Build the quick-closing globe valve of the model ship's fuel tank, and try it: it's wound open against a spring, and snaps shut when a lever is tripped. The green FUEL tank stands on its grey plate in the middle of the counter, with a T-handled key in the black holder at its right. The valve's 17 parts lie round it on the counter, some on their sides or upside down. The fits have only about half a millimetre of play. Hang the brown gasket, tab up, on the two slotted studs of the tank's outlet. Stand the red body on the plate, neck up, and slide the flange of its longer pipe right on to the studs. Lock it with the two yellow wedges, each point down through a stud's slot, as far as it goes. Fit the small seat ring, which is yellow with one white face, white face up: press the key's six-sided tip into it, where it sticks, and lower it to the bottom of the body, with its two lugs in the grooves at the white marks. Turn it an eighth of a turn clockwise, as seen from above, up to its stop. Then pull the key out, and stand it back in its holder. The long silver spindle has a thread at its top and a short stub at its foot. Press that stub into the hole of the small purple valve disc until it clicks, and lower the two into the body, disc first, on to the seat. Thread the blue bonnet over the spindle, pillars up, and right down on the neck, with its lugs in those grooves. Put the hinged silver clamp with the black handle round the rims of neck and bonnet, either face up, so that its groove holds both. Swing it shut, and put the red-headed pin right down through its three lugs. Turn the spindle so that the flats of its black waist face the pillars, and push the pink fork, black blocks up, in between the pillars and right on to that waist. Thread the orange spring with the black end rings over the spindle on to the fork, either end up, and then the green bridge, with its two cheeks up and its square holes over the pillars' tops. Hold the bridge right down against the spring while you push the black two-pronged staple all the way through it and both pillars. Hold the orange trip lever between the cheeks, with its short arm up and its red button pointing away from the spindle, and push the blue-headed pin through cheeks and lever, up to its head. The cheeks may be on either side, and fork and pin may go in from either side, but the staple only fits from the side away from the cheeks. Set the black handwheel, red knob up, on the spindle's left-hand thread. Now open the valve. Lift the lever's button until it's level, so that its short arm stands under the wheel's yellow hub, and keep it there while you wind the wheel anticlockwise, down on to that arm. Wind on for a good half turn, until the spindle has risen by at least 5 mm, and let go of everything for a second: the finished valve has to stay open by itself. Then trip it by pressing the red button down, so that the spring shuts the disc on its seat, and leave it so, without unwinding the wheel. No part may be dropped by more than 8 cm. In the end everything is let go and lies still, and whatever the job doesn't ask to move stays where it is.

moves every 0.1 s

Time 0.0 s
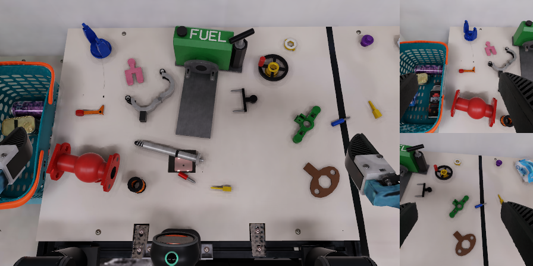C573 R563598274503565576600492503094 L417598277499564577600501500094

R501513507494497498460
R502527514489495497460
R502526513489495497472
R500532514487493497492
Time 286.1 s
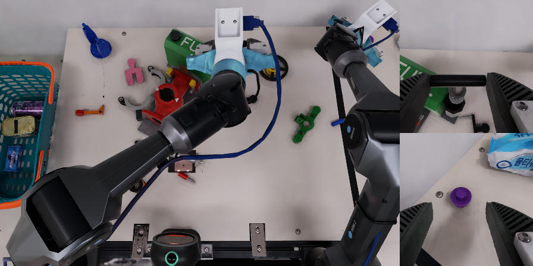C573 R606668363565560546558499419059 L511634338513559579599489492064

hold
hold
hold
L500503498501500501490
L500505496502499501490
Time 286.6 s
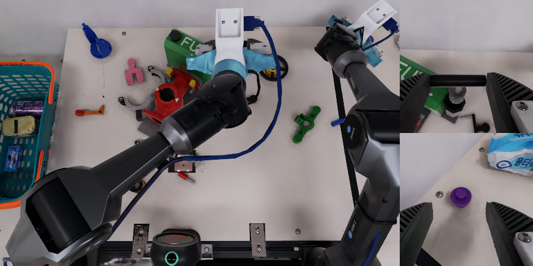C573 R606668363565560546558499419059 L511633338513559580599489492064

L499507494503498502490
L499509494503498501490
L498507496502498501490
L498504499
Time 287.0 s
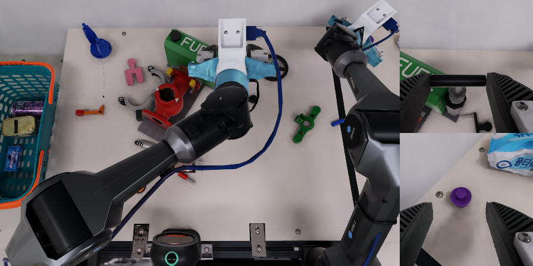C573 R606668363565560546558499419059 L512635336511557582599491493064

L498502500
L498502501
L498502500
L498502500
L498503500
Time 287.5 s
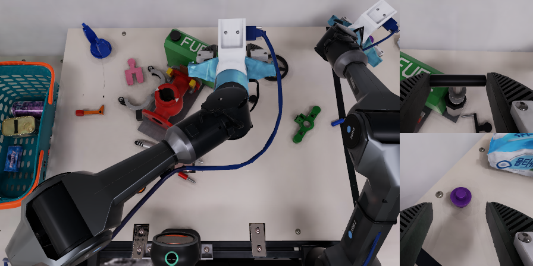C573 R606668363565560546558499419059 L511635336511557582599491493064

L499502500
hold
hold
hold
hold
L500500501
L500501501
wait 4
L499502501
L499503501501500499490
L499504501
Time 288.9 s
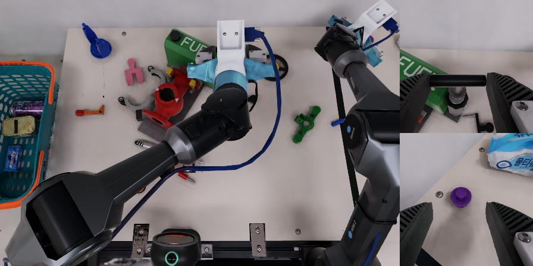C573 R606668363565560546558499419059 L511636336509557582599492494064

L501504501
L502502501
L503502501
L502508501
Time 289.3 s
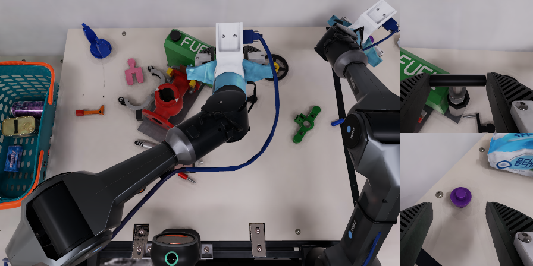C573 R606668363565560546558499419059 L510637336509556582599491495064

L502513501
L502517501
L502518501
L502520500
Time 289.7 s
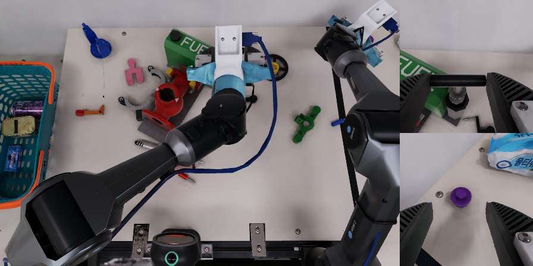C573 R606668363565560546558499419059 L511638337510554584599490494064

L501523499
L502525499497500501490
L502528499496500501490
L501530499496500501490
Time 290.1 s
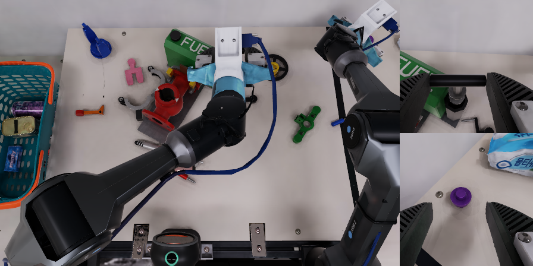C573 R606668363565560546558499419059 L511638337511552585599489494064

L500532499496500501490
L501534499496501502490
L502533498495501502490
L502533498494501502490
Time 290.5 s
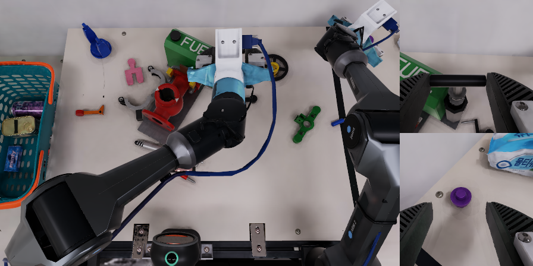C573 R606668363565560546558499419059 L511638337511551585599490493064

L501533498494500501490
L501533497494500501490
L502533497494500502490
L502533497494501502490
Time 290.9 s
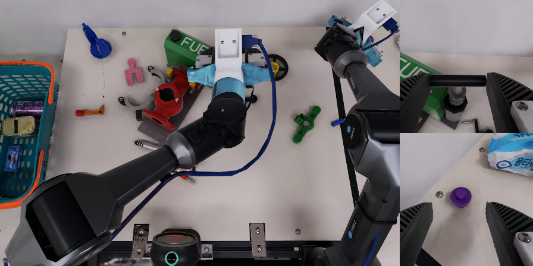C573 R606668363565560546558499419059 L511638337511551585599490493064

L501531497494501502490
L501531497494501502490
L501532497494501502490
L501531497494501502490
L501531497494500502490
L501531497494500502490
L501531497494500502490
L501531497494501502490
L501531497494501502490
L501532497494500502490
L500500500500500500490
hold
L500504500
L500504500
L500500500
L501491500
L501487500500501500490
L501488500
L500489500
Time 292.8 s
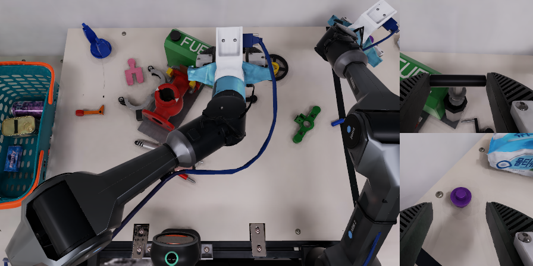C573 R606668363565560546558499419059 L511638337511552585599490493064

L499489500
L499489501
L499489501
L499489501
L499490501
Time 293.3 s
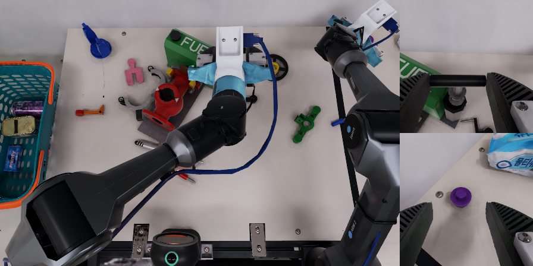C573 R606668363565560546558499419059 L512638337512552585599490492064

L499490501
L499492501
L499492500
L500494500
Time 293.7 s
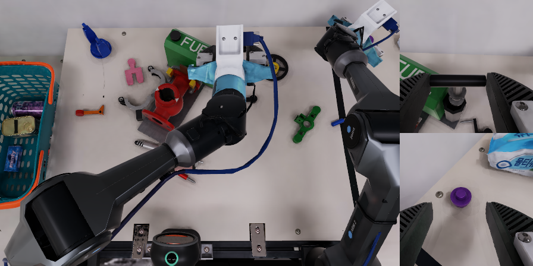C573 R606668363565560546558499419059 L512637337512552585599490492064

L500495500
L500498501
hold
hold
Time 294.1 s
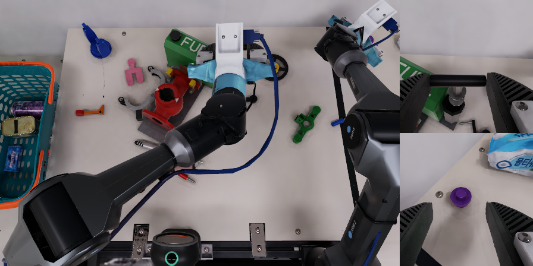C573 R606668363565560546558499419059 L512635337512551585599489492064

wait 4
L499504498500499501490
L499507497499499502490
L498509496498499503490
L499509496
L500509496
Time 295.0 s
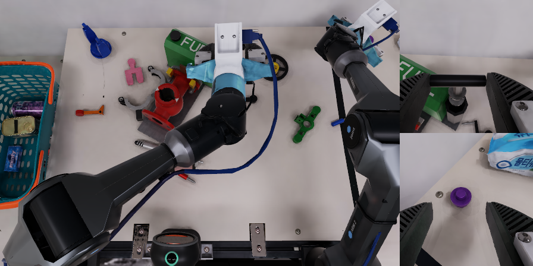C573 R606668363565560546558499419059 L511635337511551585599490494064

L502508496
L502508496
L502508496
L502508496
L502508497
L501507498
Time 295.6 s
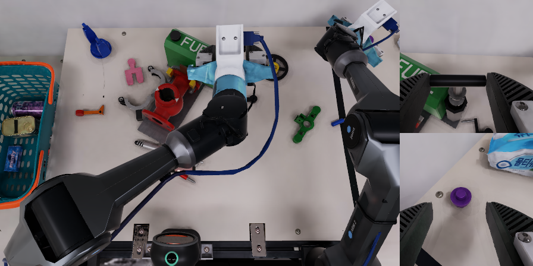C573 R606668363565560546558499419059 L511636337510552585599490494064

L500505499
L500502499
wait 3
L499499501
L499499502
L499499502
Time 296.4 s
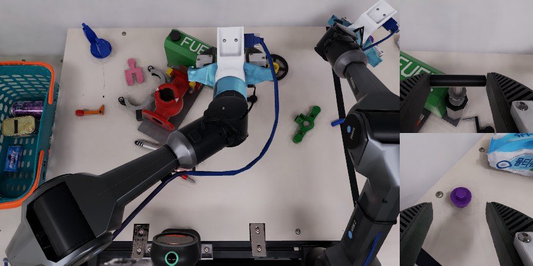C573 R606668363565560546558499419059 L511637336510553584599491494064

L499499501
L499499502
L499499502
L499499501
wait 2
L500500501501499499490
L500501500
L500502500
L500503501
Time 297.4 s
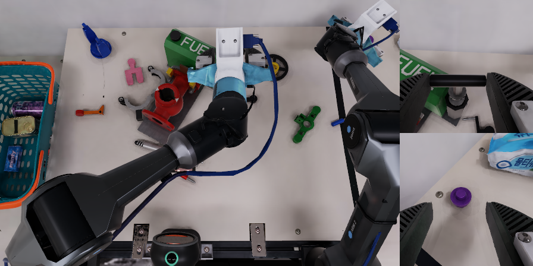C573 R606668363565560546558499419059 L511638336510553584599491494064

L500503501
L500503501
L500504501
L501504501
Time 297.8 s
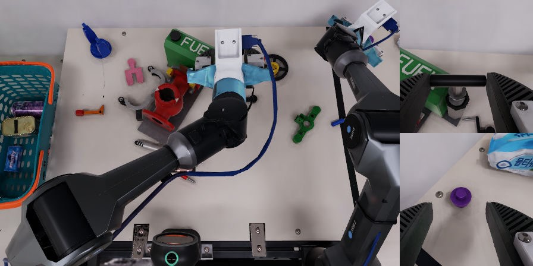C573 R606668363565560546558499419059 L510638336509553585599490495064

L501505501
L501505501
L501504501
L501503501
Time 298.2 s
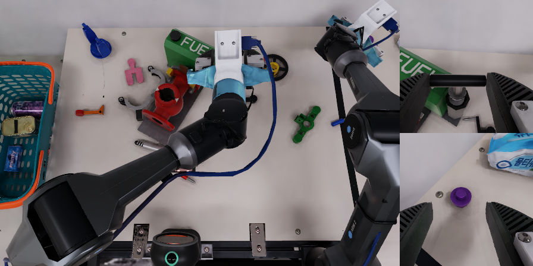C573 R606668363565560546558499419059 L510639336509553585599490495064

L501502501
L501502501
hold
hold
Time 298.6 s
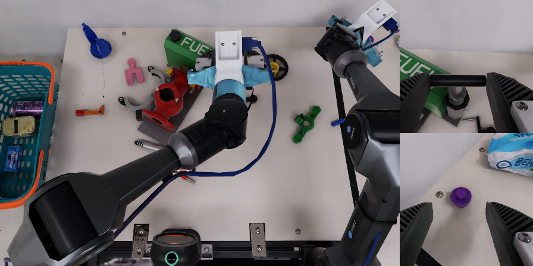C573 R606668363565560546558499419059 L511640336509552585599491495064

hold
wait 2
L500501500
L499502500
L500503500
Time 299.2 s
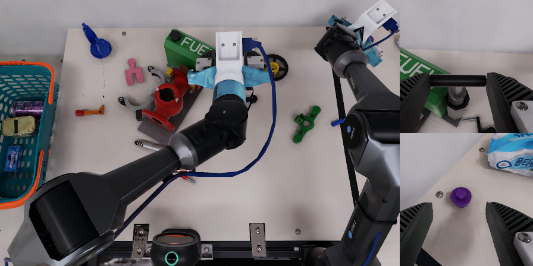C573 R606668363565560546558499419059 L511640336509552585599491495064

L500504500499500500490
L500505500
L501504500
L501504499
